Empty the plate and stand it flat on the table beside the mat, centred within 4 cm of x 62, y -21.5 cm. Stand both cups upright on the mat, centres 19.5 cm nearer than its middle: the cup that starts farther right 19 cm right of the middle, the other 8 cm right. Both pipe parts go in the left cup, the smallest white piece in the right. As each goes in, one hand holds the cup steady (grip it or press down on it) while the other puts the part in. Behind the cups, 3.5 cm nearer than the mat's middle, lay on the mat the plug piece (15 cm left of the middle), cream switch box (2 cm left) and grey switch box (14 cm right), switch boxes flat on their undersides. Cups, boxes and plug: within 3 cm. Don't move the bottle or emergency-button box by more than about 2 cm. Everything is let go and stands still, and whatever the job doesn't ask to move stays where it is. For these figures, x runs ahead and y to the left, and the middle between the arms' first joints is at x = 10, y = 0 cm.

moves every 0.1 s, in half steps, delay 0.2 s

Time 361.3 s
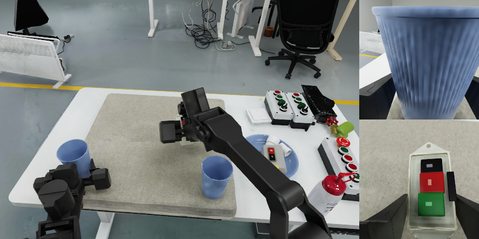C542 R499630381473567569595507531046 L426642359482512598598499518064

R405524488513464493490
R443538507506482496490 L500504500
R472542519503494499490 L500504500
R488530519
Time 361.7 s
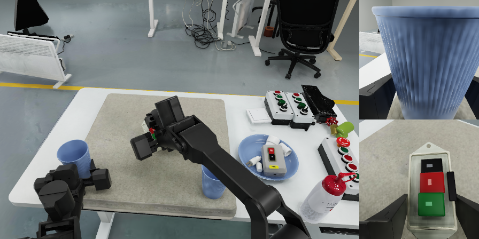C542 R480634377457564564583500555046 L427642359482512598598499518064

R494518512
R497514505
R501508503
R500508500
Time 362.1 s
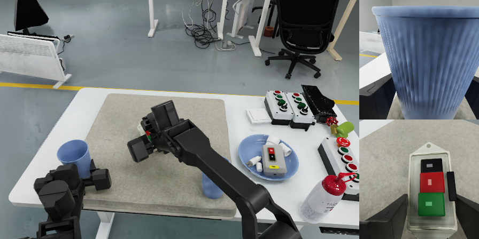C542 R479637380457562566583499555046 L427642359482512598598499518064

R500508500
R500508500
R500508500
R500508500
R500506500
R500506500
R500504500
R500504500
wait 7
R500502500498500499522 L500500500500500500523
R500502500498500499522 L500500500500500500523
R500500500500500500515 L500502500498500499517
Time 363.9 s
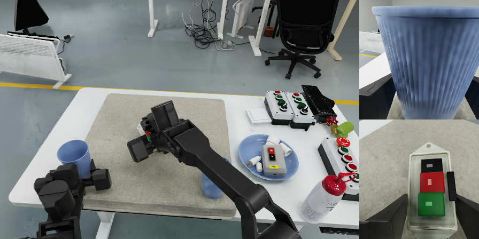C542 R479637381457562566584499555052 L427642359482512598598499518070

R500490500
R499486502
R498490499 L500496500
R498488499 L500496500
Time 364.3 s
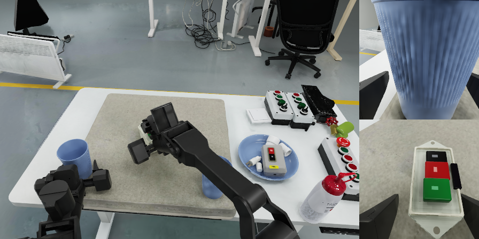C542 R479640381458564564583499555067 L427643359482514597598499518086

R500492500
R499490502
R499490502
R508466488 L503492477
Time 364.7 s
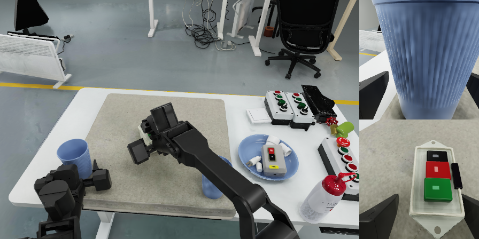C542 R479640380458564564583499555067 L427643359482513598598499518086

R516444477 L508486453
R531418471499504502500 L515484440496500500500
R542402470496510503500 L519488440491502500500
R582452493483534507500 L518488460486504497500
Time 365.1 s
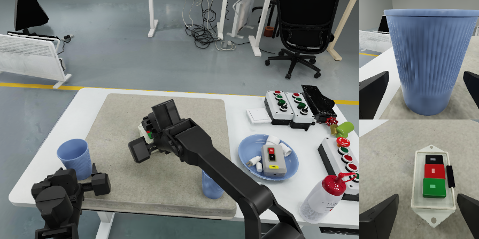C542 R481632377458564564584499555067 L428640352482513597598499518086

R618506515470556510500 L514486480482504495500
R639540522466570510500 L514478489479504496500
R640542516469572509500 L516476486479504496500
R635534504475572510500 L517474480477504497500
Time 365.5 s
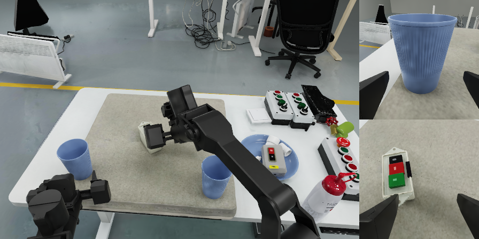C542 R503630378478575563597509523067 L431637346485525595599499516086

R639532497478572509500 L516472477477504497500
R641530489479574505500 L516466472477504497500
R640524482482574504500 L518462469477504497500
R640520473486576502500 L518458469475504496500
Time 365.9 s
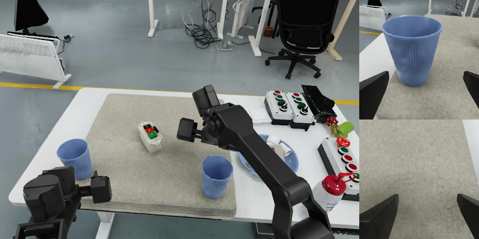C542 R530637377506584553595512471067 L434632341488541591599499513086

R637518464488576501500 L517456471473504495500
R600530470492558498500 L517446480471506496500
R565540479496538500500 L518440487468506497500
R525526490500516500500 L519438494468506497500
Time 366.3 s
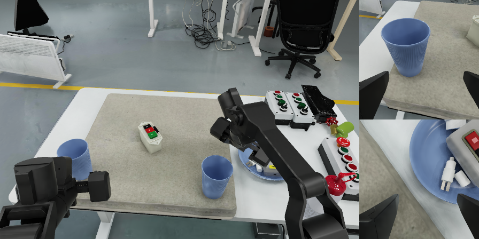C542 R557643371530588536568507427067 L438622335492557582599499510086

R508504497 L518440496468506497500
R499490502 L513452496474506498500
R499492502 L512464495480504499500
R499492502 L506484496488502501500
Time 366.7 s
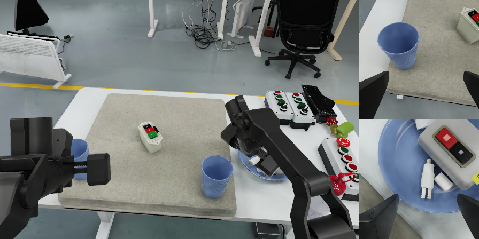C542 R560647370532588534563506423067 L441610334496573568600499506086

R501492503 L503494499
R499492502
R499494502
R500494500
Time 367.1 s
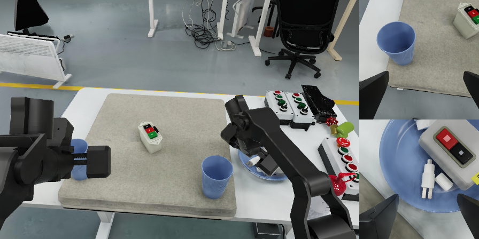C542 R560647370532588534564506423067 L442608334497577564600499505086

R499492502
R499494502
R499492502
R499492502
R499492502
R499494502
R499494502
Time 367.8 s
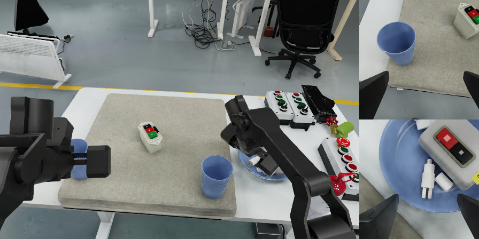C542 R560647370532588534564506423067 L442608334497577564600500505086

R500494500
R499494502
R499494502
R499492502
R499492502
R499492502
R499492502502500501491
R499494502502500501491
R499494502502500501482
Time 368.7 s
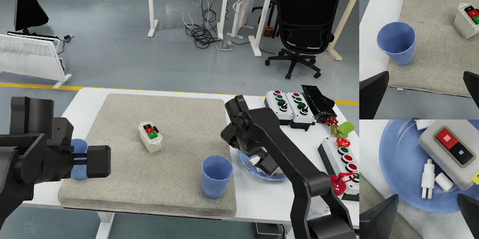C542 R560647370532588534564506423058 L442608334497577564600500505086

R499494502502500501491
R499492502502500501485
R499494502502500501493
R499494502502500501491
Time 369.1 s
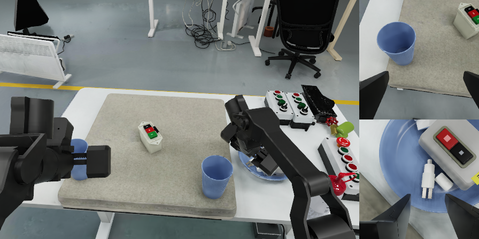C542 R560647370532589533564506423041 L442608334497577564600500505086

R500494500502500501508
R499494502
R499494502
R499492502
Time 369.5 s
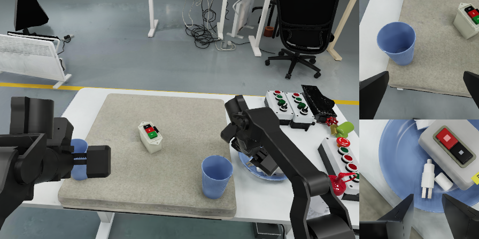C542 R560647370532589533564505423032 L442608334497577564600500505086

R499494502
R505506507501508512500
R511520514499516524500
R515536519498514521500
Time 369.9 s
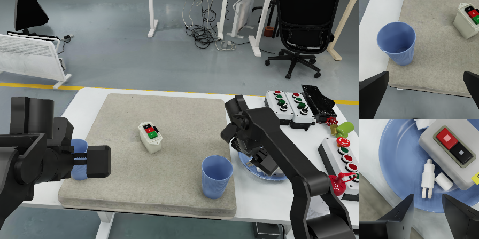C542 R560647370532589533563506422032 L442608334497577564600500505086

R513548518496508512500
R510546516496502503500
R507536513496500500500
R504520509
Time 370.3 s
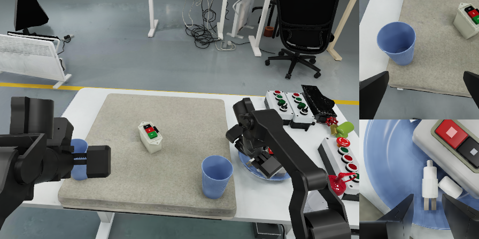C542 R563657373525593527555509417032 L442608334497577564600500505086

R502510505
hold
hold
hold
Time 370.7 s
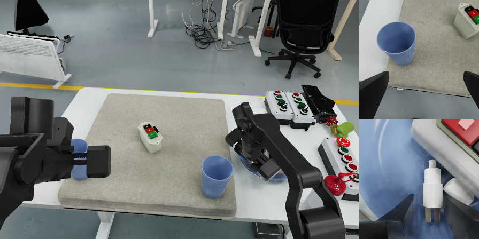C542 R563661374525593526556508417032 L442608334497577564600500505086

hold
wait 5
R500500500500500500491
R500500500500500500491
R500500500500500500484
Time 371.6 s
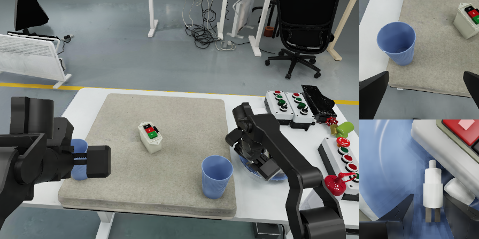C542 R563661374525593526556509417025 L442608334497577564600500505086

R500500500499500502485
R500500500500500500487
R500498500500500500487
R500500500500500500492
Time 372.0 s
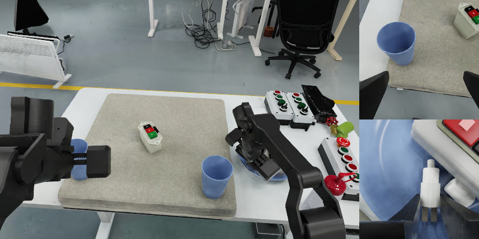C542 R563661374524593526555509417018 L442608334497577564600500505086

R500498500500500500492
R500498500500500500492
hold
R500484500502500501490
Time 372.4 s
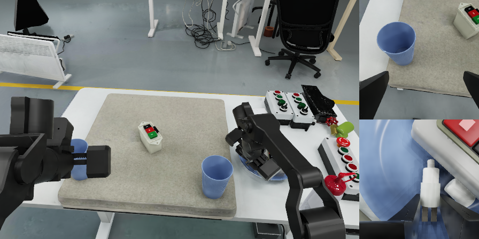C542 R563661374525593526555509417018 L442608334497577564600500505086

R500468500504500500490
R501442498511500501490
R498422499515500501490
R498428499513500500490
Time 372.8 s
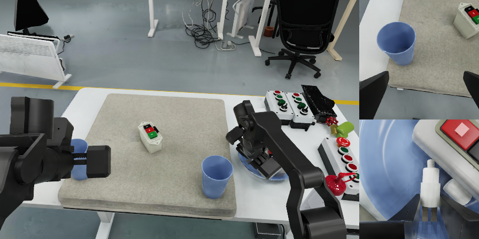C542 R563656374524593529555511418018 L442608334497577564600500505086

R499444497509500500490
R502470496
R501488498
hold
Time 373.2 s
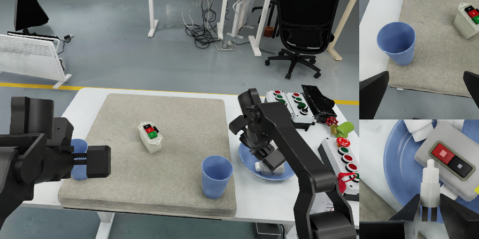C542 R563644374524591535555517419018 L442608334497577564600500505086

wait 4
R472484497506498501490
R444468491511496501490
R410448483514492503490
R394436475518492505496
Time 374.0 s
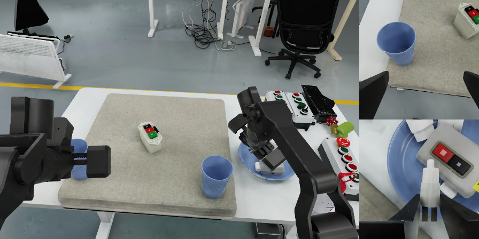C542 R558641373523589539557520420004 L442608334497577564600500505086

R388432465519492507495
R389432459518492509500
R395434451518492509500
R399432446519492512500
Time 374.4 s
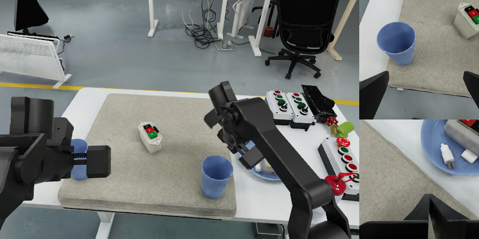C542 R536628367516585550560532427000 L442608334497577564600500505086

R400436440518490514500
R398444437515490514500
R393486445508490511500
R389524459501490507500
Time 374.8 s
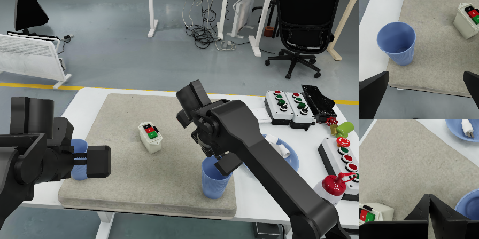C542 R515615356506579561562545436000 L442608334497577564600500505086

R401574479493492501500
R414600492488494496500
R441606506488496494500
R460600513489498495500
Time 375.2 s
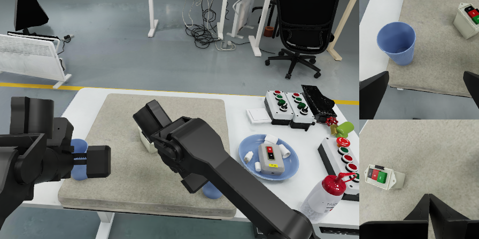C542 R495626350501581559564545438000 L442608334497577564600500505086

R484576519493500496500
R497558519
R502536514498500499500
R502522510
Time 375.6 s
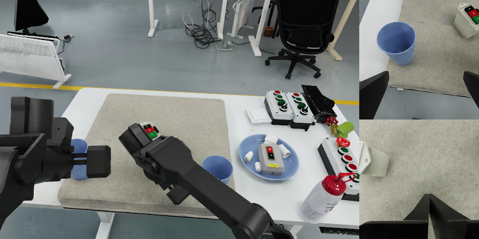C542 R490643352503584555566540436000 L442608334497577564600500505086

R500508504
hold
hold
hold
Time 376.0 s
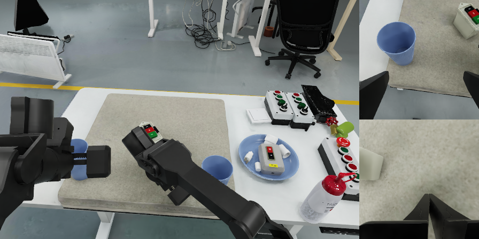C542 R491646354503584554566539436000 L442608334497577564600500505086

R507472495503498499540
R513442488504498502540
R530410481504494500536
R540392478507488499514
R564394485505476491500
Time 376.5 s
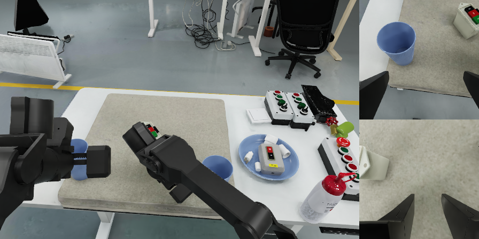C542 R493636352501583556567541438045 L442608334497577564600500505086

R576404492503466486500
R594418501501454476500
R601432504502446470500
R606446507504440466500
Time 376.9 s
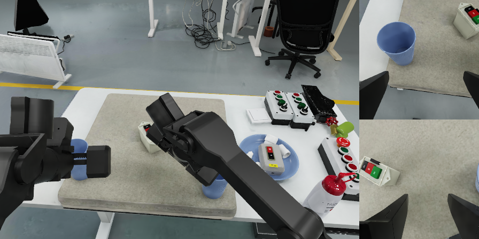C542 R507616350496582557582535456045 L442608334497577564600500505086

R610456509503434463500
R601486513499432462500
R594508519497432462500
R563558530486448470500
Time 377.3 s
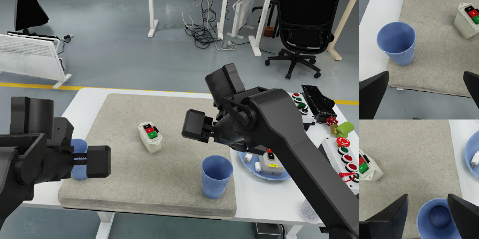C542 R530607353490583555599514498045 L442608334497577564600500505086

R536596539476464477500
R513598531475484487500
R504578522481494493500
R499538511492498498500
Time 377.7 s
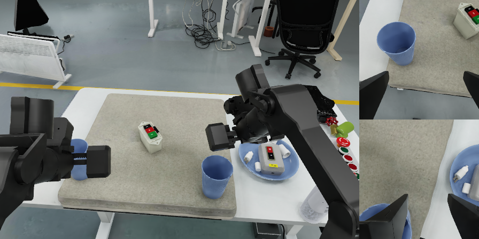C542 R539622359490591540597499525045 L442608334497577564600500505086

R498512504
hold
hold
hold
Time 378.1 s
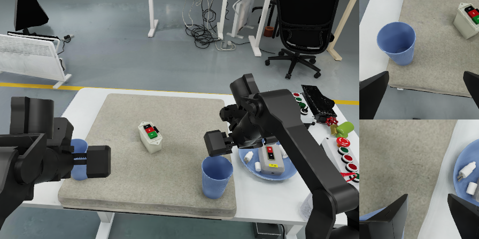C542 R539627361491593536597500525045 L442608334497577564600500505086

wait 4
R516512513499520506491
R529528526498538513491
R551544537498560521495
R562556545498574526494
R570560543501580530500
R572560539501580530500
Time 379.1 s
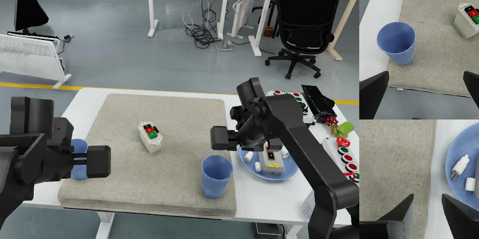C542 R548635367493592539599512488029 L442608334497577564600500505086

R560552528501564525500
R548538520501550521500
R524520510502524510500
R507506504501508503500
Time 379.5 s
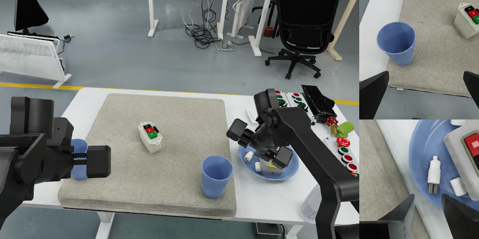C542 R560645373497591542579528446030 L442608334497577564600500505086

hold
hold
hold
hold
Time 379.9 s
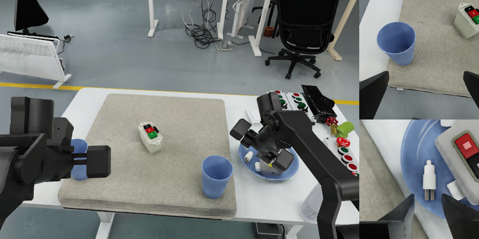C542 R561646373497591542577529443030 L442608334497577564600500505086

R501512507499500488500
R503524513498502477500
R502542519497502479500
R504556522498502490500
R506550519
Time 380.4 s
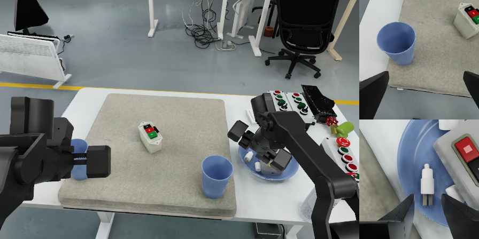C542 R561650375508591541579519442030 L442608334497577564600500505086

R504542513
R502528510
R501518507
R499508502
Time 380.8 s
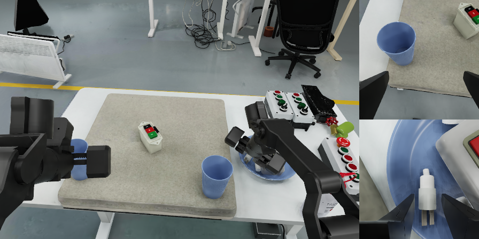C542 R562659378509591541579519442030 L442608334497577564600500505086

hold
hold
hold
hold
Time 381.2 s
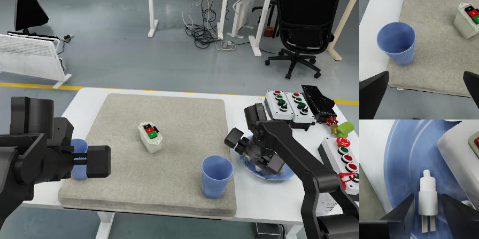C542 R562660379509591541579519442030 L442608334497577564600500505086

hold
R500502500500498500491
R500502500500498500491
R500498500500500500486
R500500500500500500491
R501498503500500500487
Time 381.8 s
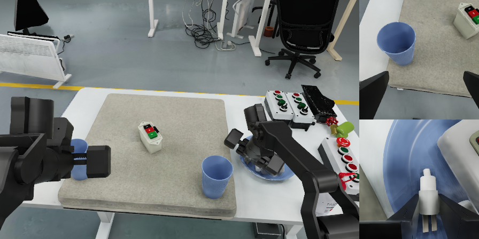C542 R562660378509591541580519442019 L442608334497577564600500505086

R500500500500500500487
R502498501500502500492
R502498501500500500492
R499498502500500500492
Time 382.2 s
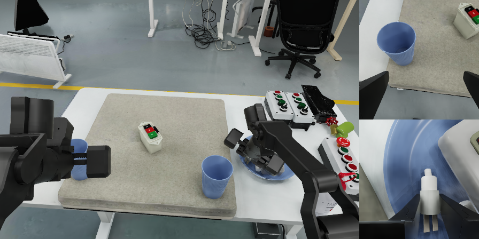C542 R562660378508591541580519442018 L442608334497577564600500505086

hold
R500484500
R502468501
R502442501
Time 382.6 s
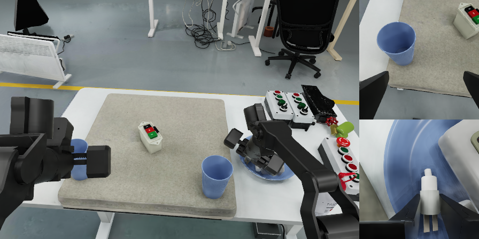C542 R562660378508591540580518442018 L442608334497577564600500505086

R502422501
R499428497
R500446496
R501474498
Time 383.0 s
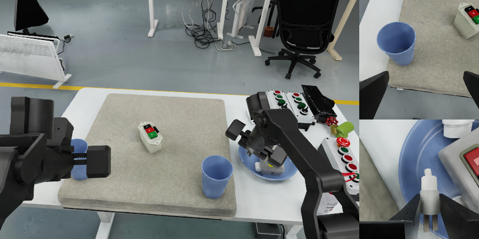C542 R562646378508591541580519442018 L442608334497577564600500505086

R500492500
hold
hold
hold
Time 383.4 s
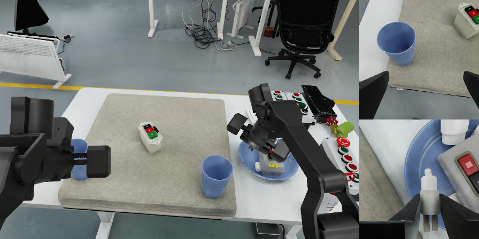C542 R562644378508591540580518442018 L442608334497577564600500505086

hold
R481470502509496500490
R463442501516494499490
R432418497525490499490
R410408492527486500490
R387424483522482500490
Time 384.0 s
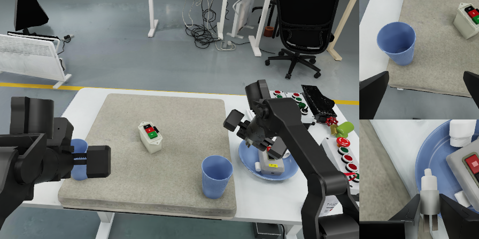C542 R555634378507587549582523447018 L442608334497577564600500505086

R377442477518480500490
R371466470513480497490
R368480464510478498490
R372484457510478498490
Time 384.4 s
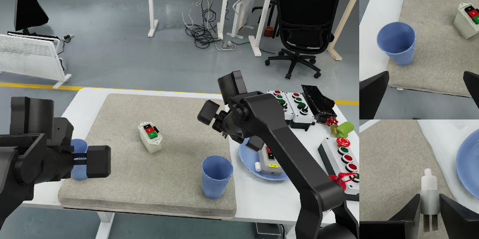C542 R530622374500579561588529463018 L442608334497577564600500505086

R373486451507480499490
R376494443505480498490
R378500440505480498490
R394544444495480493490
